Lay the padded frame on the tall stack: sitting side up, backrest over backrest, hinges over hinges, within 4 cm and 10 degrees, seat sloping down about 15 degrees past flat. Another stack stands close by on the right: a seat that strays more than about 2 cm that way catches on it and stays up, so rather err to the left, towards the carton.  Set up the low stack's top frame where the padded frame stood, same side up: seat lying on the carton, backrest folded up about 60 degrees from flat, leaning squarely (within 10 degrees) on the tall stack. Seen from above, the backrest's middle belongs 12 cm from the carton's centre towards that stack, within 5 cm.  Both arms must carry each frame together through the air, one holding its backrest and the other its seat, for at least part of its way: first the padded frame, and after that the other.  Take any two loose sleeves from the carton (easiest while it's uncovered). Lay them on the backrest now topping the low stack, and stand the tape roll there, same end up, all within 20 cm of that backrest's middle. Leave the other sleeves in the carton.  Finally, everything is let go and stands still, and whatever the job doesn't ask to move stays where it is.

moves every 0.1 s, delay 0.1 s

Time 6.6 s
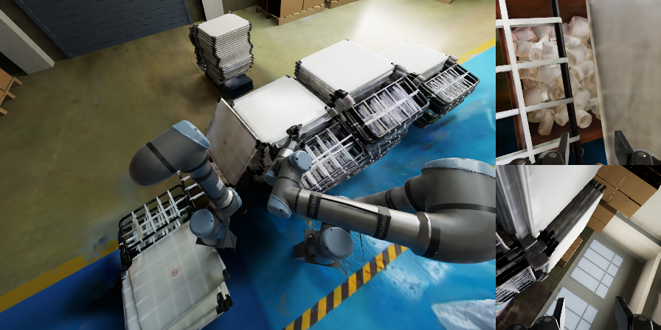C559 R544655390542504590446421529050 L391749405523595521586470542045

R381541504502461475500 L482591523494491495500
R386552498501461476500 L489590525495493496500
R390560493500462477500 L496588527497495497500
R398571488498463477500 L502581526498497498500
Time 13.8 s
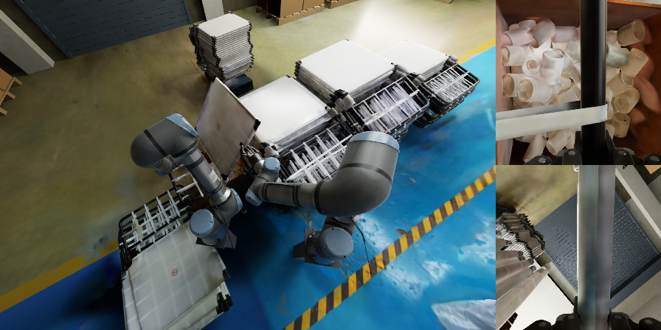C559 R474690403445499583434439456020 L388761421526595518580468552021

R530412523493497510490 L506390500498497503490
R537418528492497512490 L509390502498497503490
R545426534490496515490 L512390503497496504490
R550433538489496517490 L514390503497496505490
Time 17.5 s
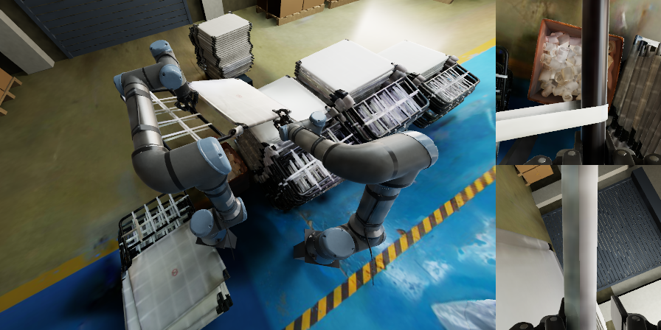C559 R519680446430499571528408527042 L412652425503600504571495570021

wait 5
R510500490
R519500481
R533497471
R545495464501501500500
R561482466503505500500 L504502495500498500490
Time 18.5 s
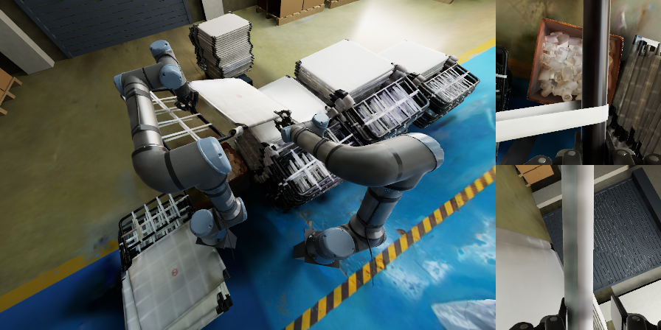C559 R523680441430500571527408527042 L412652426503600504571495570021

R575470470505509500500 L509504489500496500490
R587460475506512500500 L516507481501494499490
R596454477508515500500 L522508474501492499490
R601451478509517500500 L529511468502491499490
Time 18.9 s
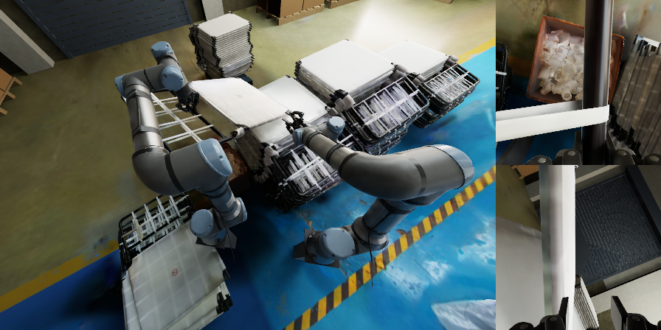C559 R542672434435496576529407521042 L414653423503600505568494573021

R604450477509518499500 L533513463502489498490
R605450475510519498500 L540516458502487498490
R606451473510520497500 L546518454503486498490
R606453470510521497500 L554520450503484498490
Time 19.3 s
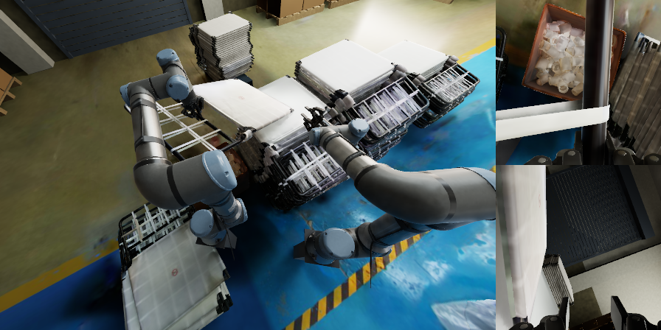C559 R567660429447490584531405509042 L423656414504600507561492579021

R606454468509522496500 L560522448504482498490
R605455464509522496500 L569525448504479498490
R605456462509523496500 L576528448505477497490
R604458458509524495500 L585529455506474497490
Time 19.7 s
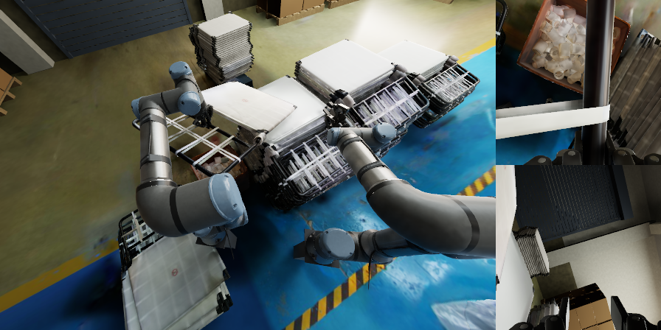C559 R592649422463485591529404496042 L438662402504599511548489587021

R604459455508524495500 L591530462507472497490
R602460451508525494500 L597528472508472497490
R601461448508525494500 L601525479509471497490
R599462443507526494500 L603522487509472498490
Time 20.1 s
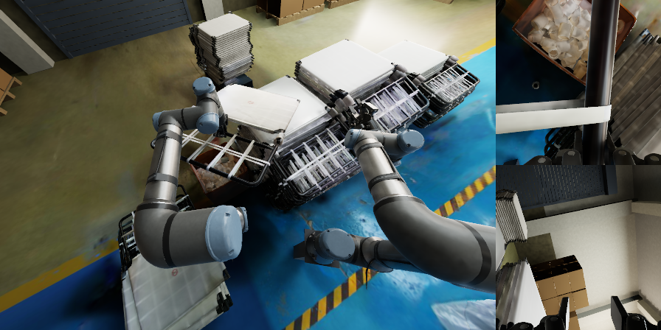C559 R614640413478480596523404485042 L458668395504599516530483594021

R598463440507526494500 L605519492509472498490
R596464436506527494500 L606518498508473499490
R594465432506527494500 L607516502508473499490
R587467431505527494500 L607515506508474500490
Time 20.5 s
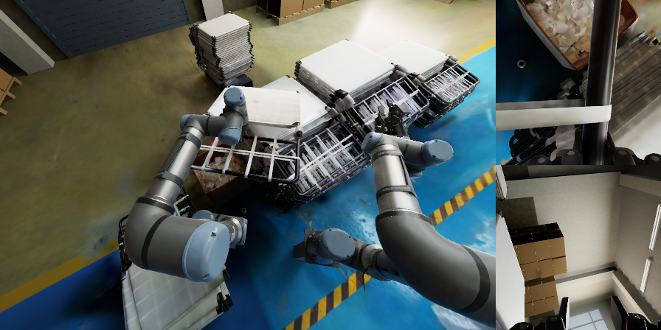C559 R641630398501474597513404474042 L486674393500597524504476597021

R581470431505526494500 L607514510508474500490
R571474436504524495500 L607514513508475501490
R562477441503521496500 L607515516508475501490
R550482450502518497500 L606516519509476502490
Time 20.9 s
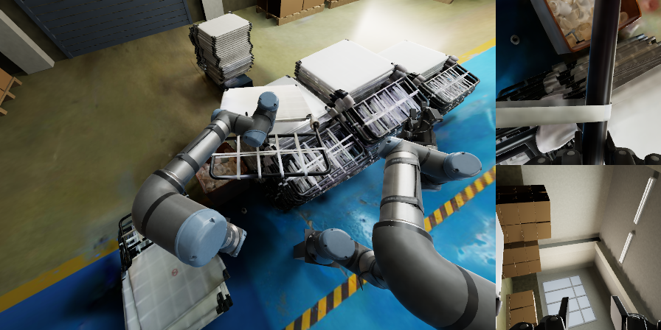C559 R660622382519469593502405468042 L512677396494595529484470594021

R540485457502515497500 L605518521509476502490
R528490470501510498500 L603520523510477503490
R518493481501507499500 L600522525510478504490
R510497489500504499500 L594525526511480505490
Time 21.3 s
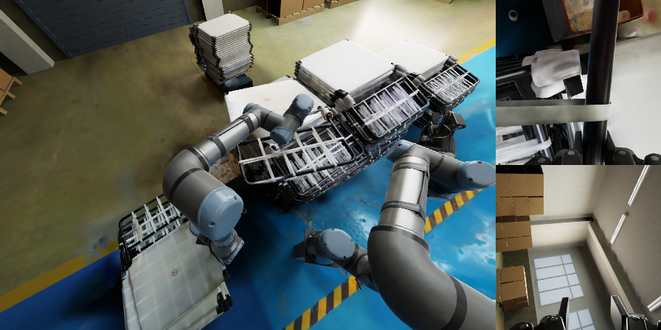C559 R668619373529468590497406467042 L537681402486593534467463587021

R505499495 L588528528511481505490
R503500497 L578532528512483506490
R502500499 L569535528512485506490
L555540525512488507490
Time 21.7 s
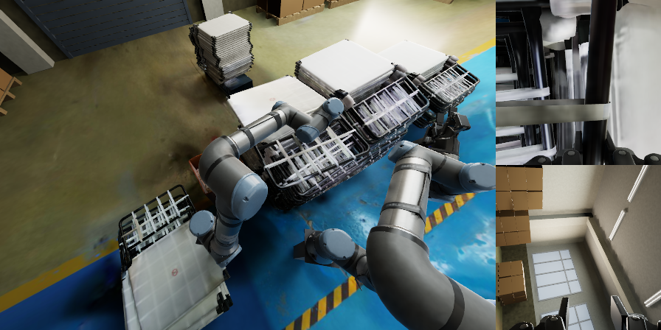C559 R669619372530467590496406467042 L558688409476589539456454577021

L544543522512491507490
L532544518511494507490
L524543515510495507490
L517538512508497506490
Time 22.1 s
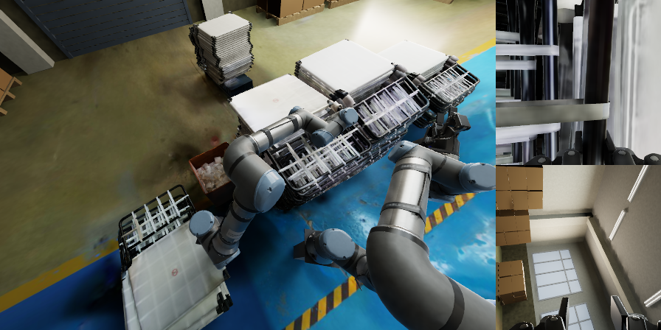C559 R670619372530468590496406467042 L568699414468584545453445569021

L513534510507497505490
L509527508506498504490
L507521506505499503490
L504513505504499502490
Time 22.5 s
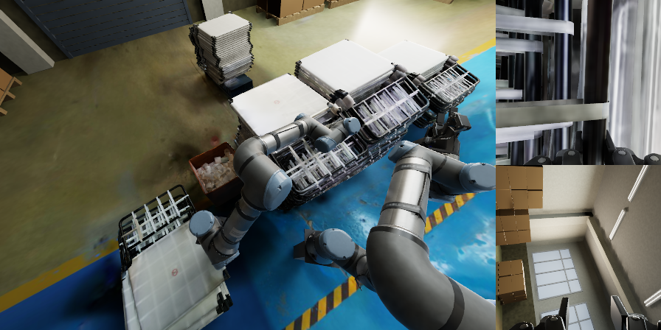C559 R670619371531468590496406467042 L571706415464580548454440566021

L502507503
L501503502
hold
hold
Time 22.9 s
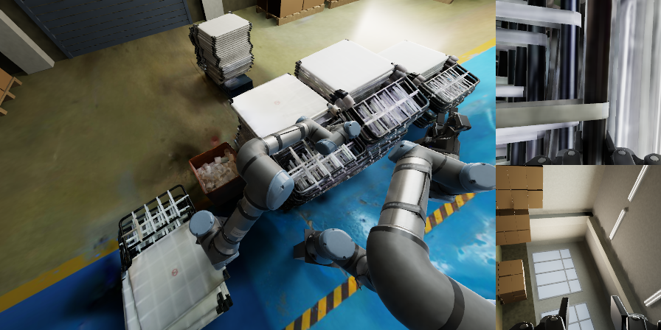C559 R670619371531468589496406467042 L572709416463579549454438564021

hold
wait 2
L500499501500500500517
L500500501500500500517
L499500501500500500517
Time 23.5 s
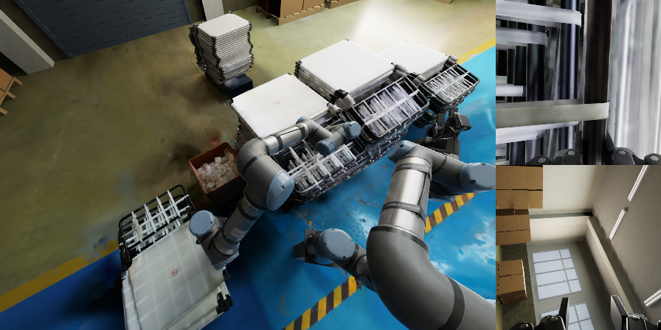C559 R670619371531468589496406467042 L572709416463578550454438563021

L499500500500500500517
L499501500499500500515
hold
L499502499
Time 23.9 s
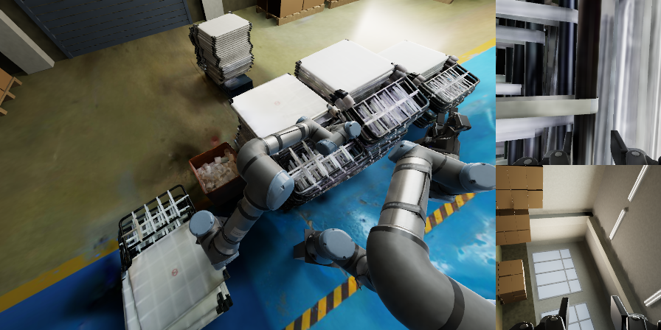C559 R670619371531468589496406467042 L572708417463578550454437563038

L499502499
L499502499
L499502499
hold
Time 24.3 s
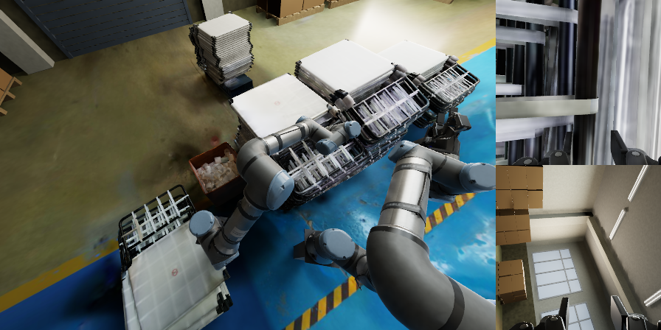C559 R670619371531468589496406467042 L572708417463578550454438564038

hold
L503494495
L506486491
L510472483
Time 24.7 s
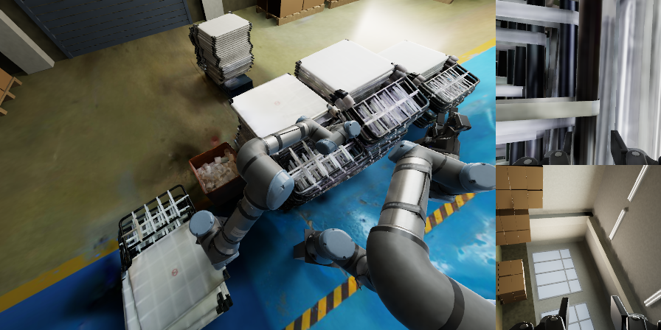C559 R670619371531468589495406467042 L572709416462579549454438564038

L512460476
L509444467
L506432461
L477436465496503497500
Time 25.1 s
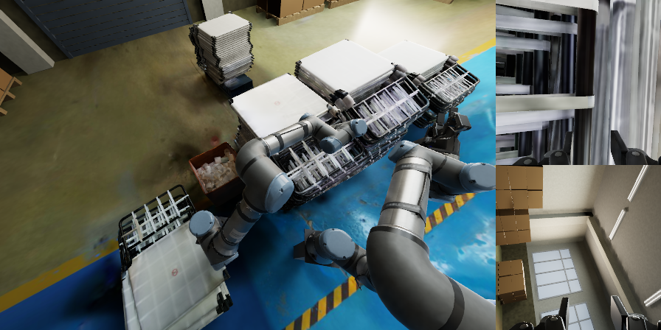C559 R670619371531468589495406467042 L574700411462579549455438564038

L449443471493505496500
L421460483489507494500
L401476493486508493500
L390487500485509492500
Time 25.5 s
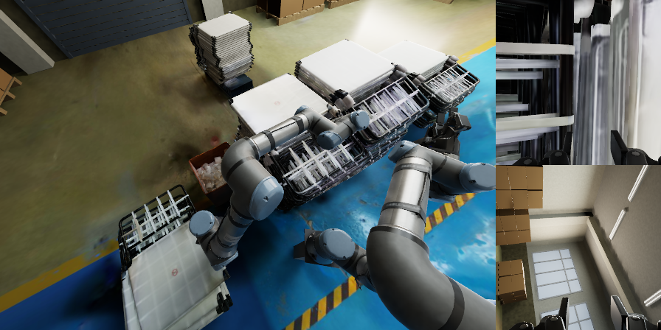C559 R670619371531468590496406467042 L562686404467583545455444570038

L384494504484509491500
L382498505484509491500
L380499506484509491500
L380500506484509491500
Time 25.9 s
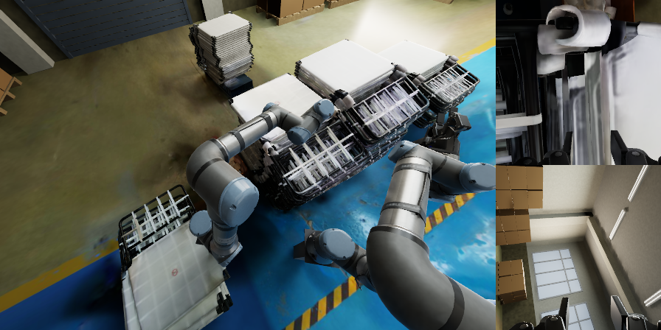C559 R670619371531468590496406467042 L537684405475590536457456579038

L380500506484509491500
L380501506484509491500
L380502505484509491500
L380505504485508492500
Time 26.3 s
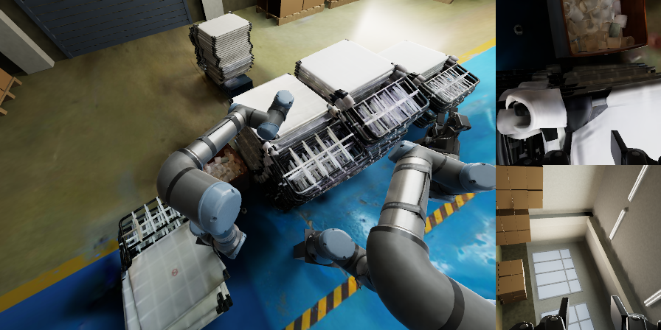C559 R670619371531468590496406467042 L504684407486596523461473588038

L380507502486508492500
L381511499487507493500
L381514497488506493500
L381518494489505494500
